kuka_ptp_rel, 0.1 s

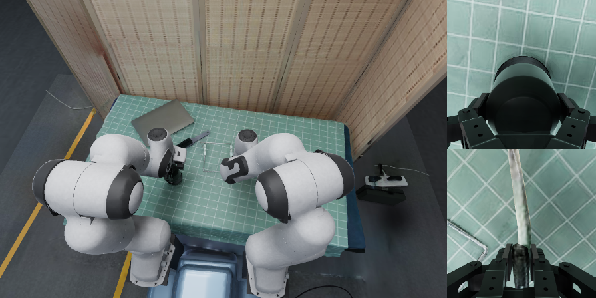R joints 14 1 7 -157 0 158 28, 366 -111 71, -1 0 -100, -79 -62 1, 18. L joints -1 -10 -5 -168 -2 158 40, 336 219 87, 0 0 -100, -100 -1 0, 67. Camera -137 -45 1171, 49 2 -87, 8 -100 2

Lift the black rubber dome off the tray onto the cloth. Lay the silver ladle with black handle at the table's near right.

R: PTP_REL {A1 -0.13, A2 -0.18, A3 -0.08, A4 -0.28, A5 -0.03, A6 0.14, A7 0.05}
R: GRIP(0.4)
L: PTP_REL {A1 0.08, A2 -0.05, A3 0.17, A4 -0.04, A5 0.11, A6 -0.01, A7 0.15}
L: GRIP(27.7)
